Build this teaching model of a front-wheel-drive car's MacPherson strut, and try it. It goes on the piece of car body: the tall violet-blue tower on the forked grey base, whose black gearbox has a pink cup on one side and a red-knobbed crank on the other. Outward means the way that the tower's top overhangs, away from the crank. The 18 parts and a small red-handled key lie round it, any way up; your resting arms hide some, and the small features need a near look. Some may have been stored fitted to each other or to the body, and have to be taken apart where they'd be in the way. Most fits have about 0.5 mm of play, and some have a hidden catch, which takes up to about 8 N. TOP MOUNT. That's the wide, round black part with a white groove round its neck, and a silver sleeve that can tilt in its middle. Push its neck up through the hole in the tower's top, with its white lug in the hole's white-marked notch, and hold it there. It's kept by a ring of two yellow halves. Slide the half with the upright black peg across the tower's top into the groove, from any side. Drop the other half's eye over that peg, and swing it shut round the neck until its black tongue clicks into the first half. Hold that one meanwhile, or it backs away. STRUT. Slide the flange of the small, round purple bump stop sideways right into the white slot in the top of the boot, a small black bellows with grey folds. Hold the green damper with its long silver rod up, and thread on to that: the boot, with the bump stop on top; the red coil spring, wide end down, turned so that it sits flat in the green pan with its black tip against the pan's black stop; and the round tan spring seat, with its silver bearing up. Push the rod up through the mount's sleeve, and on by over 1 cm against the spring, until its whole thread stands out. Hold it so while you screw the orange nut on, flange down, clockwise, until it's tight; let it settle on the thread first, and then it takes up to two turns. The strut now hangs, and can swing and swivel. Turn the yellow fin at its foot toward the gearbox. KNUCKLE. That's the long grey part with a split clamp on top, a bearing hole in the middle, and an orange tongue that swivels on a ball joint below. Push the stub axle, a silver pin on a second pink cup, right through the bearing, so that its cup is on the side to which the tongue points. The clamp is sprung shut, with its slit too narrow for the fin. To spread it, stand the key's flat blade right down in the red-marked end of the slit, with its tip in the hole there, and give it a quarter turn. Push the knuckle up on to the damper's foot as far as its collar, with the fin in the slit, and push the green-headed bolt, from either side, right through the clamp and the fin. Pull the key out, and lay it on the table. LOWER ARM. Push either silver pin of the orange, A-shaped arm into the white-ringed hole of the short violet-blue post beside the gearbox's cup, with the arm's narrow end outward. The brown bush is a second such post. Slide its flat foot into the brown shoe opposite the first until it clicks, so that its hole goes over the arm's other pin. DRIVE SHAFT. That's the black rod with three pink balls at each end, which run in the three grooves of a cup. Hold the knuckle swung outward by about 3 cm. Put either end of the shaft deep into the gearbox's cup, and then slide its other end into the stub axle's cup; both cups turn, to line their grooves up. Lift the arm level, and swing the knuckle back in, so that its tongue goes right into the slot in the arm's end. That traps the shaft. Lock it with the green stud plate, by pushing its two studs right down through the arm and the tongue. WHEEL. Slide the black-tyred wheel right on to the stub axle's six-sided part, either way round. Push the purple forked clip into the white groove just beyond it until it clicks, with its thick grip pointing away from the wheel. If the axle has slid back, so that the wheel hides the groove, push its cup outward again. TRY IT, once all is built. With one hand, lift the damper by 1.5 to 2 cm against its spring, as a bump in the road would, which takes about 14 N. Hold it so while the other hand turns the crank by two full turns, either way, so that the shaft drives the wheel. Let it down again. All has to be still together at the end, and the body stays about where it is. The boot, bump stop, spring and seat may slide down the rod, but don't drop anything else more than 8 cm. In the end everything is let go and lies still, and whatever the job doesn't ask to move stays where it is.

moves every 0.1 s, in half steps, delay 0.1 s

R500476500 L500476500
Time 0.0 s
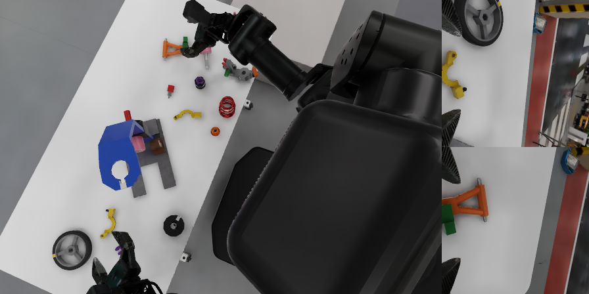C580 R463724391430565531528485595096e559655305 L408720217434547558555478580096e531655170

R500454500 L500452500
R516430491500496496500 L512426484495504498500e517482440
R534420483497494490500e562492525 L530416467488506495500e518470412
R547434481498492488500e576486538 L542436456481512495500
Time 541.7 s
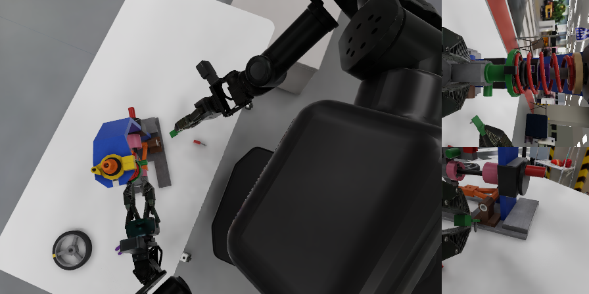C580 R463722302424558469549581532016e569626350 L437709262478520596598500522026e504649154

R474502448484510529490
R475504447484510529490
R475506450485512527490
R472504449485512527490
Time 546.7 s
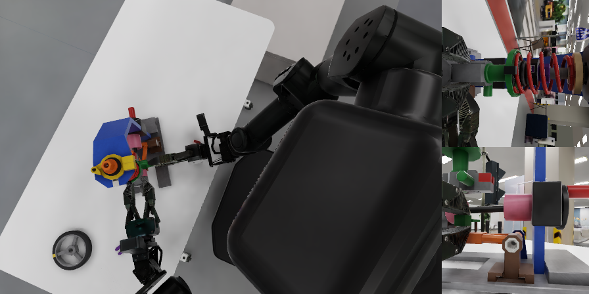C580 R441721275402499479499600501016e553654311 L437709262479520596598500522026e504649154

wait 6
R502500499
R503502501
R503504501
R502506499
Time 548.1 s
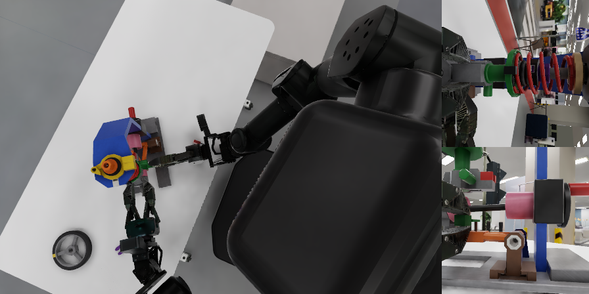C580 R441722274402498478498600501016e553654310 L437709262479520596598500522026e504649154

hold
hold
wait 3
R500504500
R500504500
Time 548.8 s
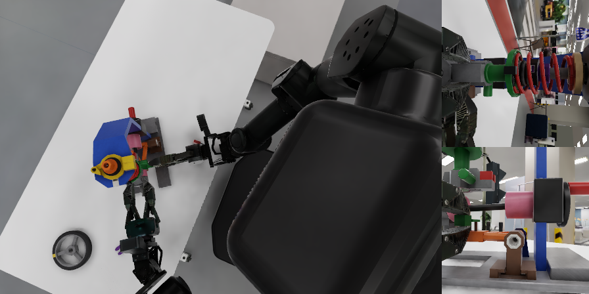C580 R441722274402498478498600500016e553654310 L437709262479520596598500522026e504649154

R500502500
R502504499
R502504499
R500504500
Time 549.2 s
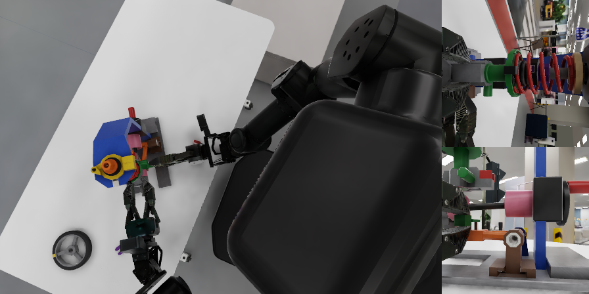C580 R441722274402498478498600500016e552654309 L437709262479520596598500522026e504649154

R500506500
R500506500
R500504500
R500504500
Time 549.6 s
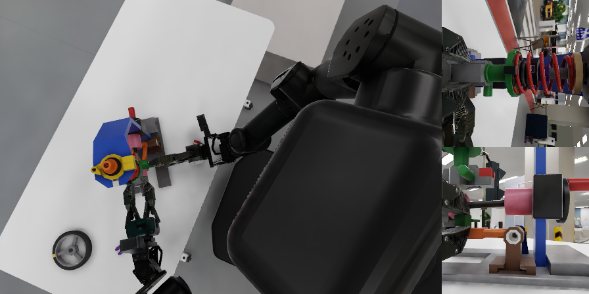C580 R441723275402499478499600500016e552654309 L437709262479520596598500522026e504649154

R500504500
R500504500
R500504500
hold
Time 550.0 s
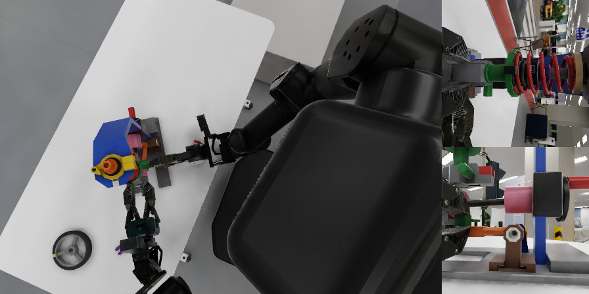C580 R441724275402499478499600500016e551654308 L437709262479520596598500522026e504649154

hold
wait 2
R500502500
R500504500
R500504500
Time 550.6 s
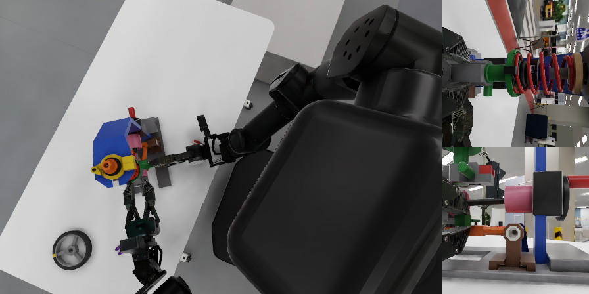C580 R441724275402498478498600500016e551654308 L437709262479520596598500522026e504649154

R500506500
R500506500
R500506500
R500506500
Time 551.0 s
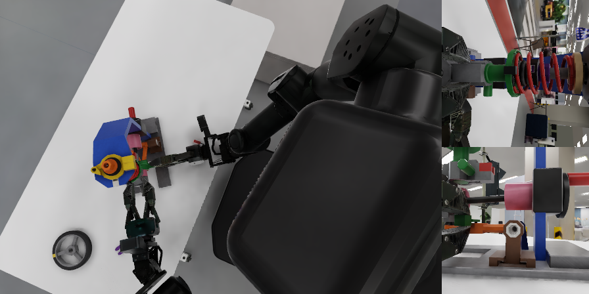C580 R441725275402498478498600500016e550654307 L437709262479520596598500522026e504649154

R500504500
hold
hold
hold
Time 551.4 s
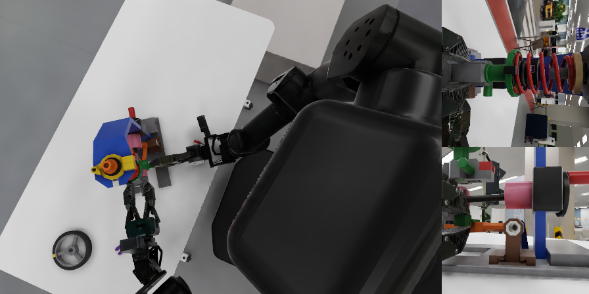C580 R441726275402498478498600500016e549654306 L437709262479520596598500522026e504649154

hold
R500504500
R500504500
R500504500
R502506499
R502506499
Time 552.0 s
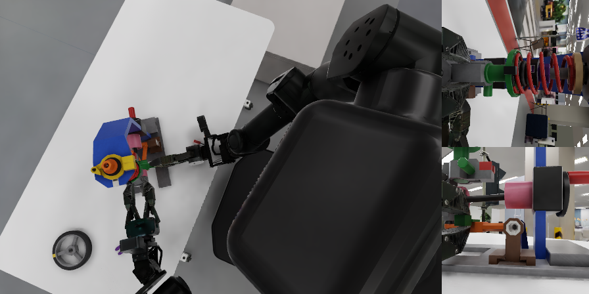C580 R441726275402498478498600500016e549654306 L437709262479520596598500522026e504649154

R503504501
R503504501
R502504499
R503504501
R503504501
R502504499
R502504499
R503504501
R501504502
R502504499
R502504499
R503504501
R501502502500500500514
R501502502500500500510
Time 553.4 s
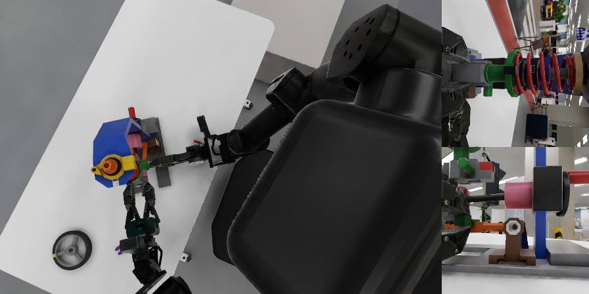C580 R441726274402498478498600500016e549654305 L437709262478520596598500522026e504649154

R501500502500500500508
R498494501
R497494499
R497494502
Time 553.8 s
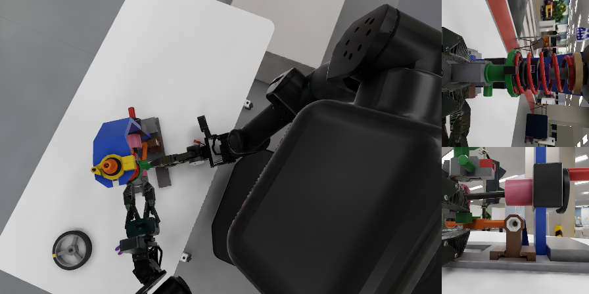C580 R441727275402499478499600500025e549654305 L437709262479520596598500522026e504649154

R497494502
R497494499
R497496499
R497496499
hold
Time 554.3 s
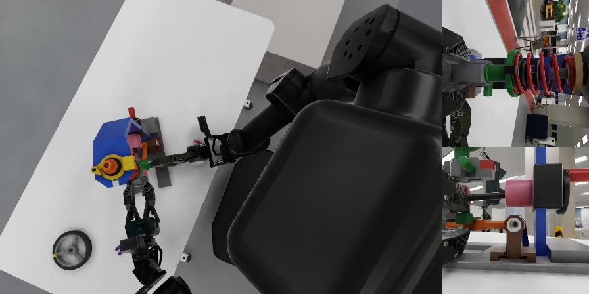C580 R441727274402498478498600500025e549654305 L437709262479520596598500522026e503649154

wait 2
L500500500501500502518
L500500500501500502518
L500502500500500500516
L502512495498500497507
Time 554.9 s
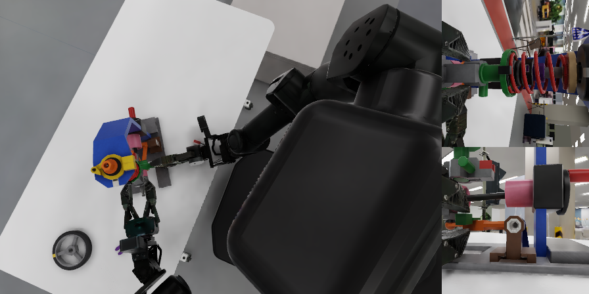C580 R441726274402498478498600500025e548654305 L437708263478518596598501522038e503649155

L502510495
L500508496
L501504497
hold
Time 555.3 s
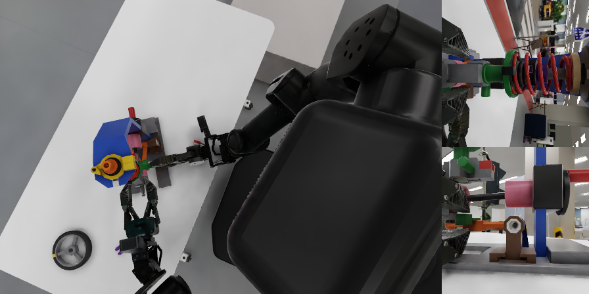C580 R441726274402498478498600500025e549654305 L437709263479519596598500522042e503649154

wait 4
R522500506 L503498485
R543500511 L507494471
R560508517 L508492448497498499500
R561508514500500496500 L506492433496496500500
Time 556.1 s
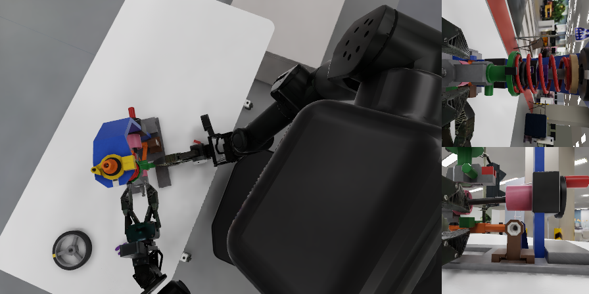C580 R446725276402497478497600500025e552654308 L438708259479520596598499522042e504648151

R539506508 L480508436487490493500
R517506502 L457520448480486488500
R504504500 L461510467484490493500
R503504501 L460510470484488493500
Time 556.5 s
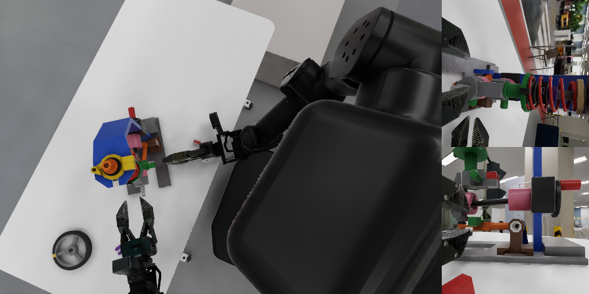C580 R451726277402499478499600500025e558654311 L433711247473530591596496529042e504642142

R503504501 L452522463481484490500
R503504501 L458512470486488492500
R503504501 L457510471486488492500
R503502501 L448516465481486490500
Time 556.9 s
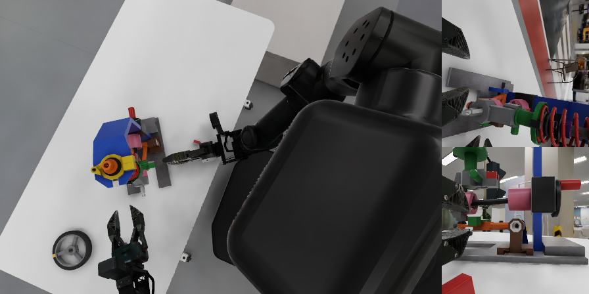C580 R451726277402499478499600500025e558654311 L425715240468543584592493539042e502639139

L454508471485488494500
L452508472485488494496
L450520464480486488500
L452508472484488493500
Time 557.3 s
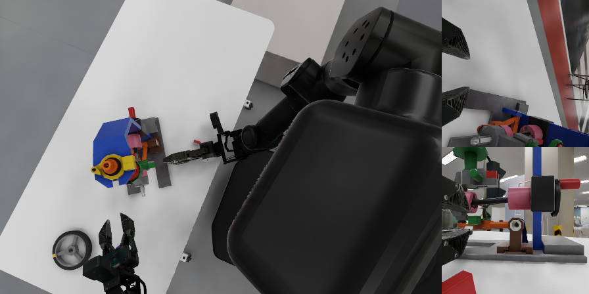C580 R452726277402499478499600500025e558654311 L417720232464557574587492549041e498637138

L450504475485488494500
L448518465481484490500
L453508473485488494500
L453510473484488493500
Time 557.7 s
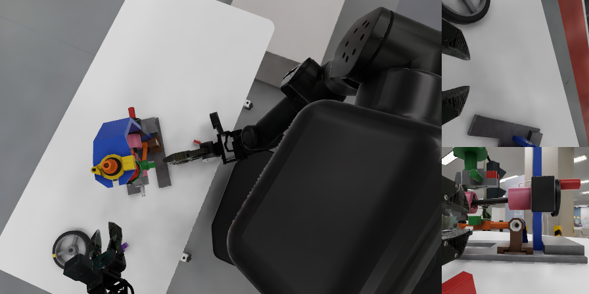C580 R452726277402499478499600500025e558654311 L408724225462568562581493558039e492636140

L449520466480484488500
L452508476487488493500
L456504483490490494495
L464514476486490492495
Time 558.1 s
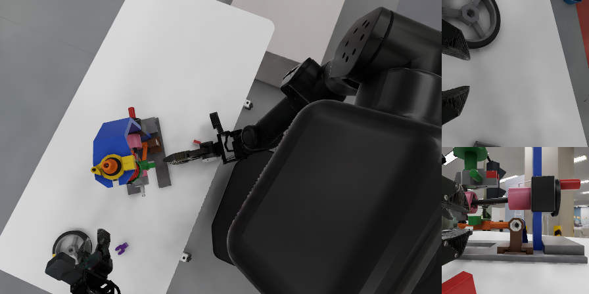C580 R452726277402499478499600500025e558654311 L399728218462578550575495566038e486636144

L463508484488490495500
L468504488491492496500
L480504493494496497500
L480502493495496498500
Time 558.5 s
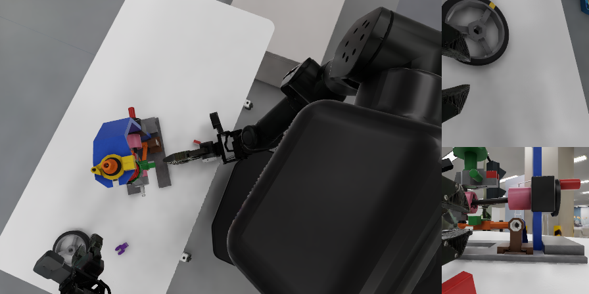C580 R452726277402499478499600500025e558654311 L394730214463583541571497571035e481636148

L484504493496496497500
L484504495496496497500
L485504494495496498500
L486502496
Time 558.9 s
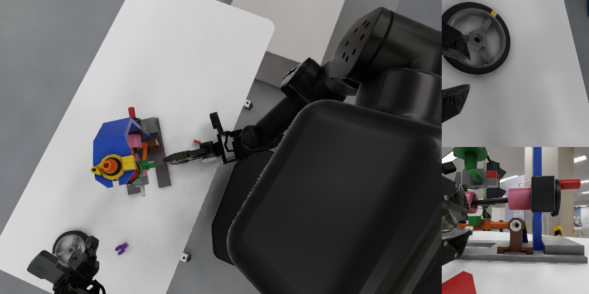C580 R452726277402499478499600500025e558654311 L391731212464586537568498573035e478636151

L486502496497496499500
L490502499
L495498503
hold
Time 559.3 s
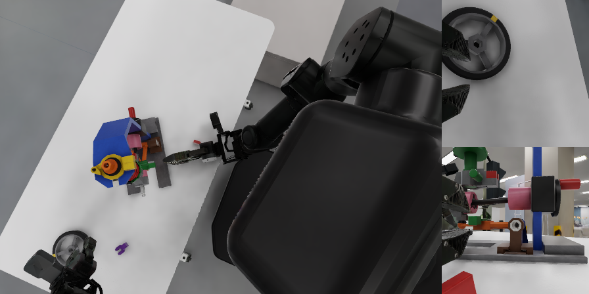C580 R452726277402499478499600500025e558654311 L389732211463586534567499574035e477636153

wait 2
L495512507498502501500
L493526513
L497520515
L495516512
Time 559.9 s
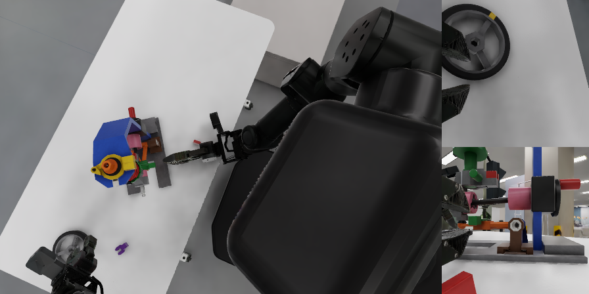C580 R452726277402499478499600500025e558654311 L389735212463587534567500574035e476637155

L490516510
L492518511
L493514508
L493512508
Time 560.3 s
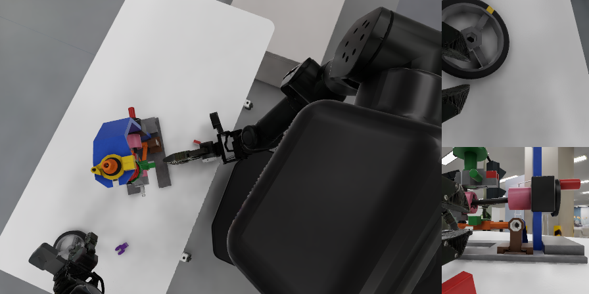C580 R452726277402499478499600500025e558654311 L388738214463587534567500574035e475638159

L495510507
L495510507
L494510506
L495508507
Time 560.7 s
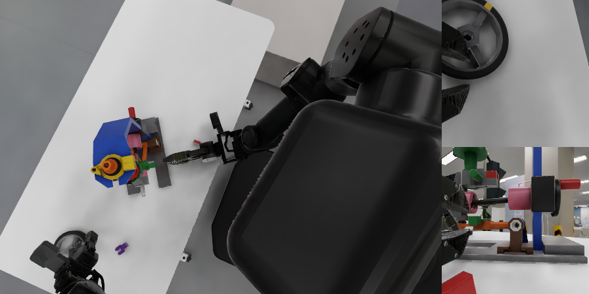C580 R452726277402499478499600500025e558654311 L387741214463587534567500574035e474638161

L497504506
L497500504
L499500503500502500465
L499500503500502500465
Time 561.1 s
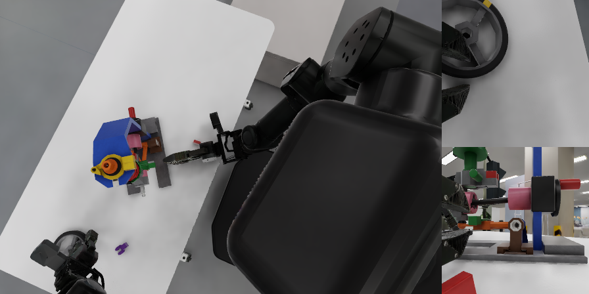C580 R452726277402499478499600500025e558654311 L386741215463587534568500574030e473638163

L503502501499500498474
L503504498499500498484
L503504498499500498484
L503504498500500500484
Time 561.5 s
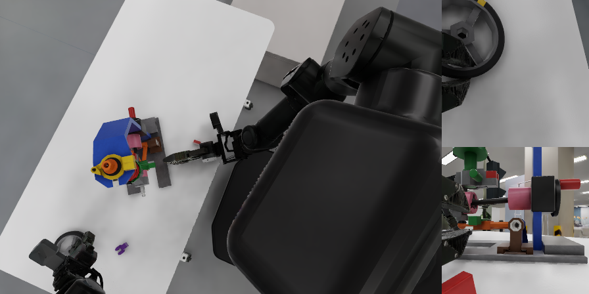C580 R452726277402499478499600500025e558654311 L386741215464587534568500573016e473638163

L503502498
L503504498
L503504498
L503502498
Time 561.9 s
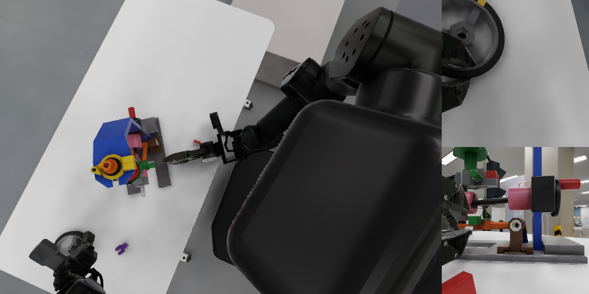C580 R452726277402499478499600500025e558654311 L385741215463586534568500573016e473638162

L503502498
L503504498
L503504498
L503502498
L503502498
L503502498
L502502499
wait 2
L502486499
L502470499
L504442507509496500490
L505418518521492500490
L516424521529490502490
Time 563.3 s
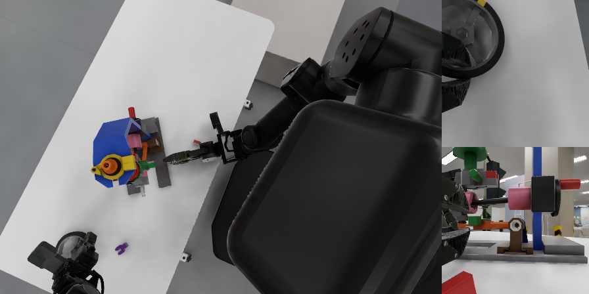C580 R452726277402499478499600500025e558654311 L390735216466587537566494575016e475637157

L526438522532486500490
L534450520535486497490
L530446520536486498490
L530448517534484499490
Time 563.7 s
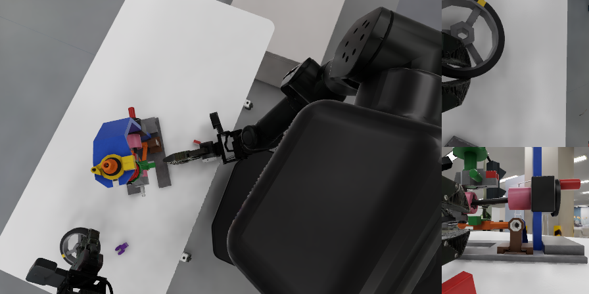C580 R452726277402499478499600500025e558654311 L398724221465577553558474577016e485638148

L534448520534484499490
L534450520536484498490
L533452518536484498490
L534458520535486497490
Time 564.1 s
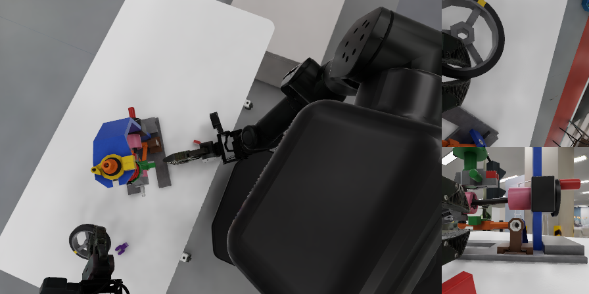C580 R452726277402499478499600500025e558654311 L406715226461563567549453573016e497639141

L535462522535486497490
L535464522536484498490
L537468521535484497490
L537474521535484497490
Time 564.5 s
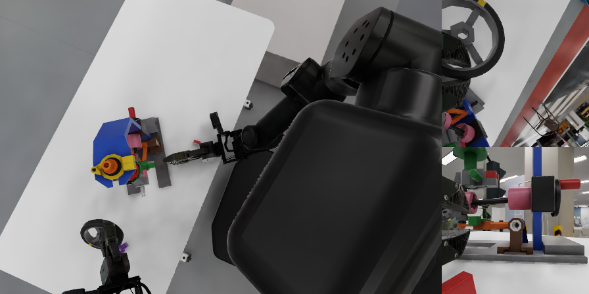C580 R452726277402499478499600500025e558654311 L416709231456546577540433563016e510642140

L532476521535484497490
L534482520537484496490
L533484518535484497490e562520537
L535488517534482495490
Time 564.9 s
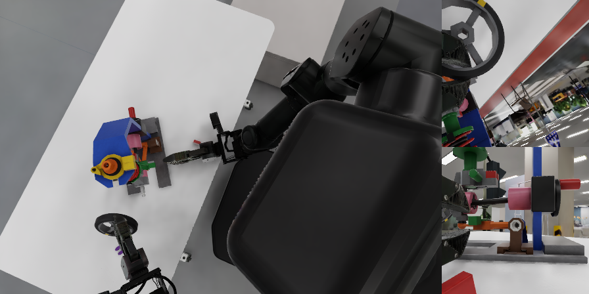C580 R452726277402499478499600500025e558654311 L425706236450527582531417547016e522645144

L533488518535482497490
L533492518535484497490
L531494519532484496490
L515494510520490498490
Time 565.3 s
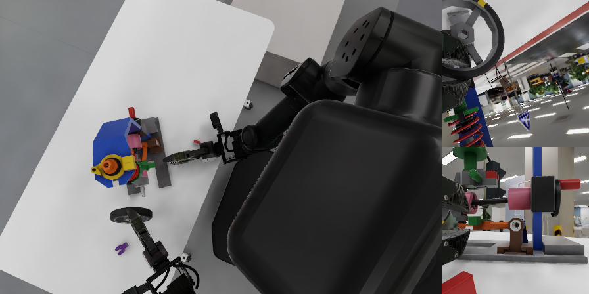C580 R452726277402499478499600500025e558654311 L434704240442509581523407527016e533648152

L511494508515492498490e508502510
L508488507518490499490e504502507
L516494512516492500490
L509494509512494500490
